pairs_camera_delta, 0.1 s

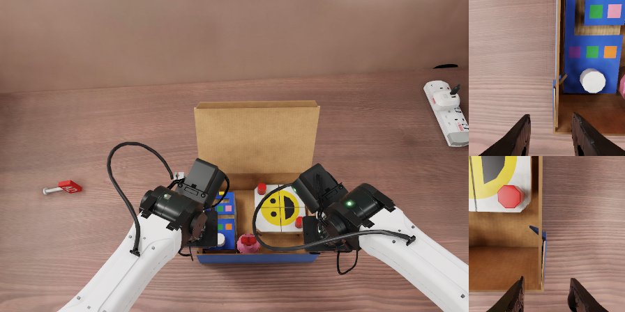R 180 171 788, 4 35 93, 100 -3 -4, 28. L -83 158 786, -2 30 95, 100 0 3, 30. Camera 898, -1 -49 -87

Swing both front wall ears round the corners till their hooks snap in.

R: position x=-3 y=-38 z=+12 rotation rx=-1.4 ry=-0.9 rz=+0.2 grip=+1 | L: position x=+2 y=-24 z=+14 rotation rx=-3.9 ry=+1.9 rz=-0.6 grip=+1
